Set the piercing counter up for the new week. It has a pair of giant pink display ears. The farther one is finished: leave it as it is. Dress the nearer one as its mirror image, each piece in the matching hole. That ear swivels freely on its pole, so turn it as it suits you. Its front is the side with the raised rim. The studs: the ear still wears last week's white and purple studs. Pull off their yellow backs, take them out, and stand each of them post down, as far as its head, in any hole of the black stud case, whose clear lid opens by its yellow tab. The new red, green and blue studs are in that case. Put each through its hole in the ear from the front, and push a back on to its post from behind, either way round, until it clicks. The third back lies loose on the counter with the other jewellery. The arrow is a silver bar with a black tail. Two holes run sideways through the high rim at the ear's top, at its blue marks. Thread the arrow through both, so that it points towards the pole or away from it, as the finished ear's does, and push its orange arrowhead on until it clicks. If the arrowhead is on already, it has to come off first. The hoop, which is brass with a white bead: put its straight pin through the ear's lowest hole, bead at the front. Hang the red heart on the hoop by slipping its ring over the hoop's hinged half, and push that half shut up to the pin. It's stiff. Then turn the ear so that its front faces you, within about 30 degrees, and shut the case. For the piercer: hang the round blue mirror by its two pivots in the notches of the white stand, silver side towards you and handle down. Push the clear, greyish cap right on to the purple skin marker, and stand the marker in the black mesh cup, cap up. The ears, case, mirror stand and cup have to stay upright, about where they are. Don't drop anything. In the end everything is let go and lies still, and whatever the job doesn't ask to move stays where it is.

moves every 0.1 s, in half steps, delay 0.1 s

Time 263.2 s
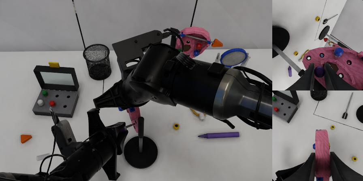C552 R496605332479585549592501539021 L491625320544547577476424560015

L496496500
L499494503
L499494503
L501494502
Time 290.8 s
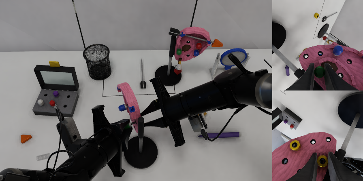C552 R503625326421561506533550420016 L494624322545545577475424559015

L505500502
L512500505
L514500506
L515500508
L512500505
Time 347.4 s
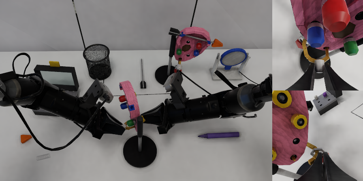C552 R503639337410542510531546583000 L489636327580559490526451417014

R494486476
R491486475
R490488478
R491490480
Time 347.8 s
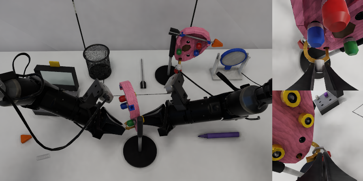C552 R504638336410543511532546583000 L489636327580559490526451417014

R491490482
R492492484
R492492484
R492492486
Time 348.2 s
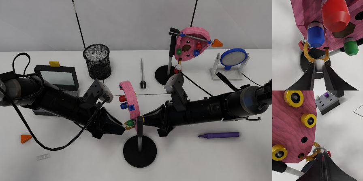C552 R503637335410543511532546583000 L489636327580559490526451417014

R493494488
R493494488
R493494488
R494494489
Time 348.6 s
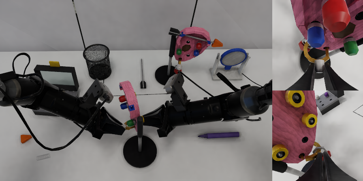C552 R503637335411543511532545583000 L489636327580559490526451417014

R494494489
R494496492
R494496492
R494496494
R494496494
R494496494
R495496496
R495496496
R495496496
R495496496
R495496496
R495496496
R495496496
R495496496
R495496496
R495496496
R515496508
R534496518498500501500
R548482509500508496514
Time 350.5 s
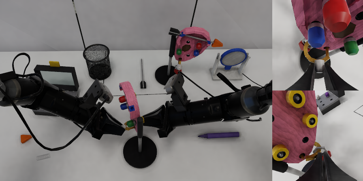C552 R504636334410542511531545583000 L489636327580559490526450417014

R559476500501520488507
R560474486502534478505 L499500498500500500523
R559482480502546470500 L499500498499500498523
R554492482503556462508 L498500496499502498516
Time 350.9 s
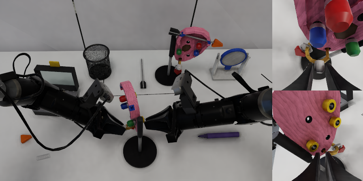C552 R506627326410542511531544584007 L490636328580559491527451417027

R551500484502560461507 L498500492
R546502493499560464509 L470492491498500501500
R546504501498558467506 L442482493499498503500
R543506509497554470500 L429478490500496504500
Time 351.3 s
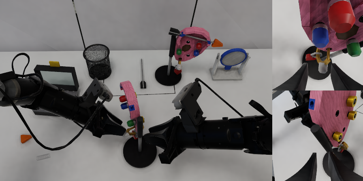C552 R507622315420553529551534579018 L488635328580559492528451418036

R538492512496556468507 L438476503501486511500
R531476511497560465506 L452478516500476516500
R523458526497562465509 L460484528500470518500
R521444543497562465506 L462488534501468520500
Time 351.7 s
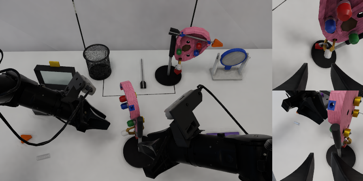C552 R504616309433561542567525570027 L478631331577563501539454420036

R526456549497554470500 L468494526502474517500
R528462557494552467506 L468496524500474518500
R525462568493550465506 L465496528501472520500
R525472568492548468500 L468496524502474517500
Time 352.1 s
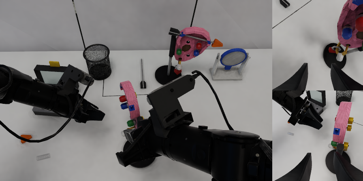C552 R499604312448565555580517557035 L473630337570570513555459428036

R527484576489546467506 L464492530502474517500
R528490587486546465506 L463490533502472517500
R530494586486544465500 L465490532504474516500
R543506563488536473500 L456484546508470519505
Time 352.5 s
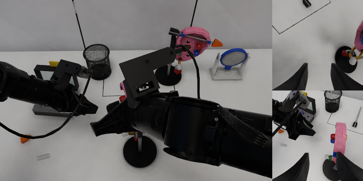C552 R493596321462570560589509545042 L468630341561576523569464438036

R555520543489530479500 L450478559509468520505
R557524531491526482500 L459480547507476517500
R556524529490524485500 L456476549507476517500
R556522529491524487500 L449474552507474517500
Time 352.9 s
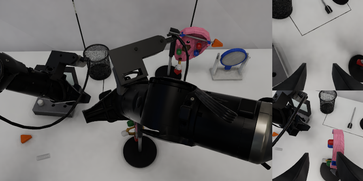C552 R492596324468573561591505541042 L461628349549581533581471449040

R555520527491524487500 L447474553507474517500
R548518522492520486500 L440472557507474517500
R536514512494514489500 L434474560505472518500
R522510504496510493500 L434478555505472518500
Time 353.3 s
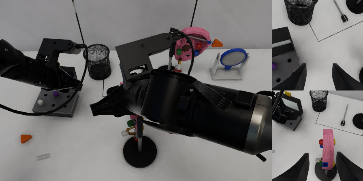C552 R497597327476575561594502535042 L454623357538583540589480459040

R512506501498506496500 L436484554505472518500
R506502499 L440488550504472516500
L444488548503474514500
L456490537504480512500
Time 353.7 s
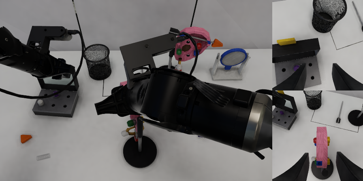C552 R499598327480577561595500531042 L445621365524585546596488473040

L465492532504484512500
L471496527503486510500
L475498525503488510500
L477498521502490508500
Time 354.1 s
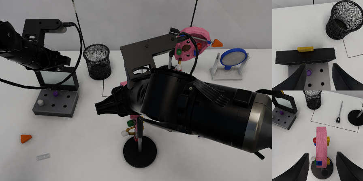C552 R499598327480577561595500531042 L440620370514586549598494482040

L481496519502492508500
L482496517502492508500
L483496516501492506500
L485496515501492506500
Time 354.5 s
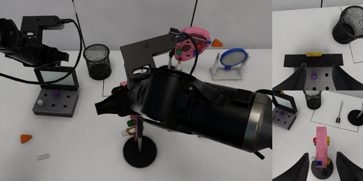C552 R499598327480577561595500531042 L437619373509586551599497488040

L489498513501494506500
L492498506
L497498504
hold
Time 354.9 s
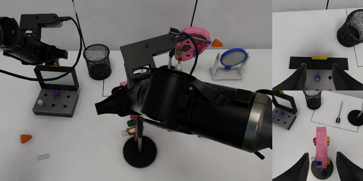C552 R499598328480577561595500531042 L435619375506586551600498491040

hold
hold
hold
hold
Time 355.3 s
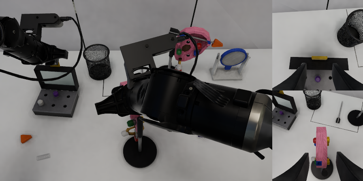C552 R499598328480577561595500531042 L435619375505586551600499491040

hold
hold
R493518517500502500500 L501518511
R487536532500506500500 L502536524
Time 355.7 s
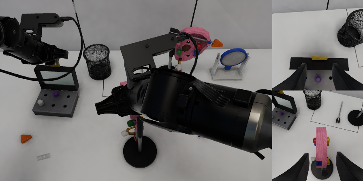C552 R499598328480577561595500531042 L435619375505586551600500491040

R485542535500506500483 L502542529
R486538533499504503483 L502536529
R484520517499486503491 L502516521
R480508506502470504500 L501500515506500499500
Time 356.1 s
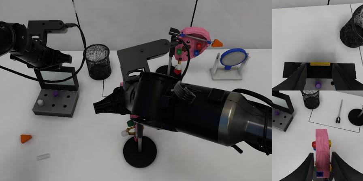C552 R497604332482577561596499529026 L435627378505587549600500491040

R479504495501458502500 L499494512506500499500
R477504487500454500500 L500492509506500499500
R478502484499452503500 L499492507506500499488
R479502482499452503500 L499494507504500500488
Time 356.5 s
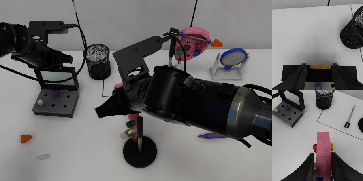C552 R495605332470577556587499549025 L436627379505587550600500491037

R481500481499452503500 L498494505504500500494
R481500481501452502500 L497496504
R482500480499452503500 L496492475
R482498480500454504500 L494488446
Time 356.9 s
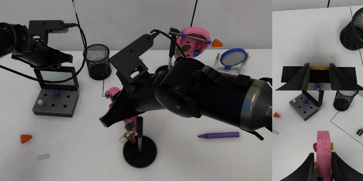C552 R492605329456578545571499571025 L436627379505586551600500491030

R484498479500454504500 L491494423
R486498478500454504500 L490502413
R490498476499454503500 L489516411
R491500475499454503500 L490526413
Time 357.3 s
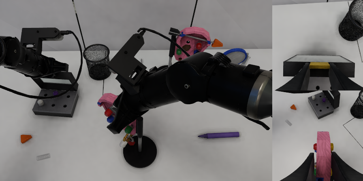C552 R490605326445577532549499587025 L435625368505585553600499491030

R491500475499454503500 L490542417494500501500
R490500478499456503500 L491550423494500501500
R492500486498470501500 L493542445494500501500
R495500487498474501500 L494548451494500501500
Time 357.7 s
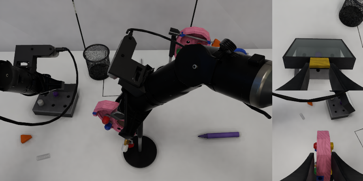C552 R489605322439577517526499597025 L434629357505584554600499491030

R495502487496476502500 L494550458492500502500
R495500487497476504500 L494554458492500502500
R496500488497480504500 L494550463491500500500
R497502486497482504506 L497544472494500501500
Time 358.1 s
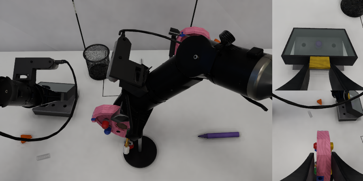C552 R489605320437578509512499599025 L433634351505584554600500491030

R497502486496484502506 L498538479494500501500
R499502485496486502500 L498536483494502501500
R499502485496488502500 L496538484494500501500
R499502485495490503500 L497536486
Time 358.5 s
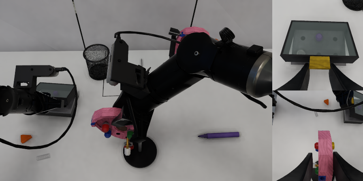C552 R489605318437578503503498600031 L433638349505584553600499491030

R500502487495490503500 L498532488
R498500488495490503500 L498526492
R497500490495494503500 L499520494
R497500495 L498514496
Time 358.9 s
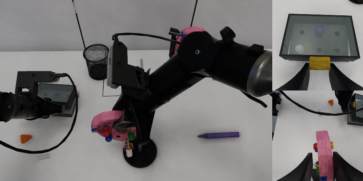C552 R489605316437578500497498600031 L432641347505585552600499491030

R496500497 L498510496
R496500497 L498510496
L499508498
R496500497 L499508498
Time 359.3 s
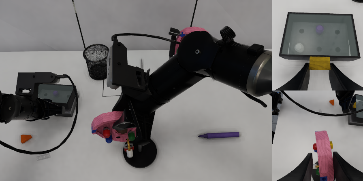C552 R489605316437578499496498600031 L432642347505585552600499491030

L499506498
hold
hold
hold
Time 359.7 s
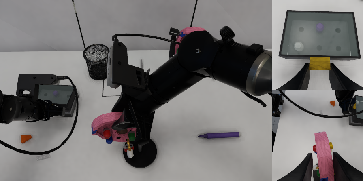C552 R489605316436577498497500600031 L432643347505586551600499491030

hold
hold
R500502500500500500515 L501498502500502500513
R500502500500500500515 L501498502500502500513
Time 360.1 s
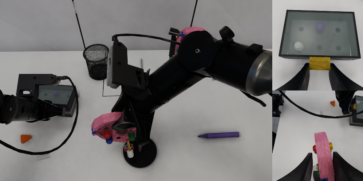C552 R489605315436577498497500600035 L432643347505586552600499491033

R501500502502500499507 L500498500500500500506
hold
hold
hold
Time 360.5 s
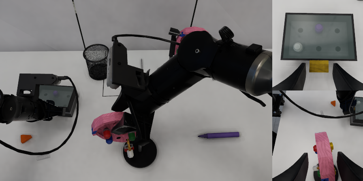C552 R489605315436577497496501600045 L433643347505585552600500490042

hold
hold
R529472507502506499500 L509466475500506500500
R555444514503512501500 L519430451500512500500
